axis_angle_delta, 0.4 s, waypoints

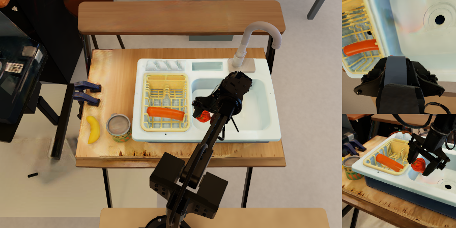R 304 -83 85, -3 33 -94, -20 -93 -32, 40. Camera -5 -2 723, 44 1 -90, 3 -100 0

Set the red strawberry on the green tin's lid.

position: -0.4 12.1 2.2; rotation: -0.12 0.01 -0.99 27.1; gripper: 0.0
